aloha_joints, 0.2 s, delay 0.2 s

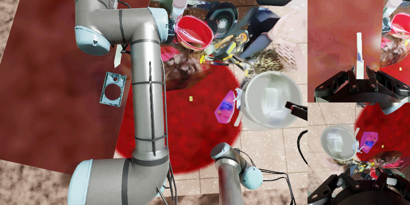R joints 45 -127 111 -95 -71 -41, 372 -310 412, 47 0 -88, 0 100 0, 87. L joints 90 -63 57 -83 -90 -168, 678 383 319, -1 1 -100, -22 -98 -1, 44. Camera 373 246 896, 6 -2 -100, -5 -100 1
[1.564, -1.100, 0.995, -1.451, -1.563, -2.925, 0.50, 0.787, -2.208, 1.933, -1.655, -1.234, -0.722, 1.00]

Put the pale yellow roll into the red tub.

[1.565, -1.064, 0.774, -1.267, -1.563, -2.924, 0.57, 0.787, -2.208, 1.933, -1.655, -1.234, -0.722, 1.00]
